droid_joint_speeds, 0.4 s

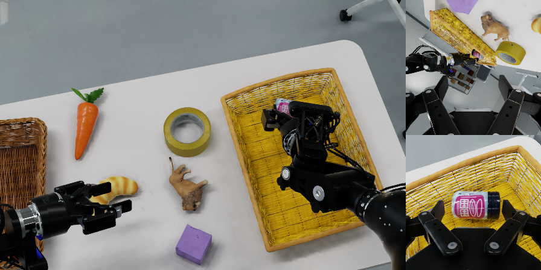R joints 56 -18 3 49 -65 -11 -33, 576 -314 71, 77 -20 -60, -32 -94 -9, 86. L joints -43 40 -35 -79 -79 29 36, 400 94 196, 25 -87 -42, 72 46 -51, 80. Camera 66 -1 1107, 42 -8 -90, -19 -98 0

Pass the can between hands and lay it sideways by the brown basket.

[-0.03, 0.11, 0.00, -0.23, 0.00, 0.03, 0.12, 0.00, 0.00, 0.00, 0.00, 0.00, 0.00, 0.00, 0.00, 0.08]
